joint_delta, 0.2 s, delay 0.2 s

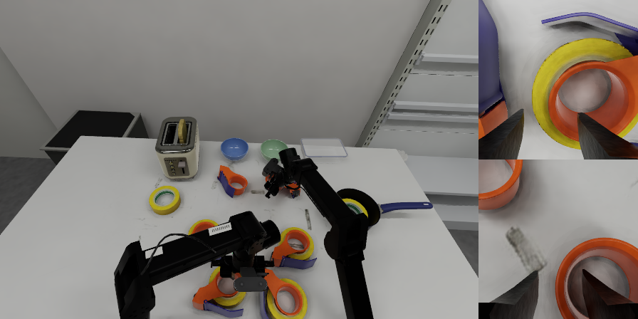R joints 20 141 132 -54 -14 -33, 533 -78 39, 37 37 -85, 81 -58 10, 37. L joints -59 103 91 -80 5 122, 158 27 79, -15 0 -99, -4 100 1, 44. Camera -65 38 802, 70 2 -72, 4 -100 2

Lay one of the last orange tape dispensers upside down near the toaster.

R498492465540493494463 L610477513503639490501
